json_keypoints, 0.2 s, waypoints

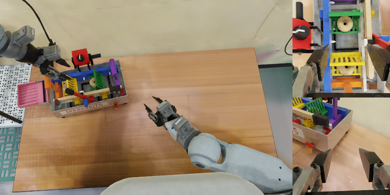R 415 -6 156, 74 50 -45, 60 -79 11, 43. L 529 298 219, 6 -48 -88, -99 -15 2, 55. Camera 101 26 965, 38 -2 -92, -6 -100 0
{"right": {"points": [325.9, -65.9, 209.8, 396.1, 18.8, 152.5, 434.0, -31.3, 159.7]}, "left": {"points": [522.3, 355.8, 323.7, 492.3, 292.6, 219.1, 566.6, 304.1, 217.9]}}

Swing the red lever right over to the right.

{"right": {"points": [327.8, -12.3, 230.9, 390.6, 78.7, 174.8, 433.3, 33.7, 184.7]}, "left": {"points": [527.5, 391.8, 356.6, 498.7, 328.6, 251.7, 573.7, 340.8, 251.2]}}
